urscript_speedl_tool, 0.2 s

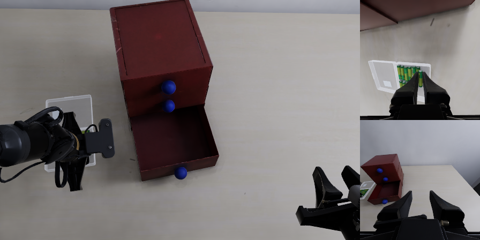R 271 478 153, -5 41 91, 100 2 5, 41. L -187 696 262, 0 97 24, 17 23 -96, 9. Camera 722, 5 89 46, 100 -5 0

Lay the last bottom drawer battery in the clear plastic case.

speedl(in_tool([0.000, 0.000, 0.000, 0.00, 0.00, 0.00]), a=5) # right
rq_move(148) # right
speedl(in_tool([0.002, 0.007, 0.008, 0.00, 0.00, 0.00]), a=5) # left
rq_move(255) # left
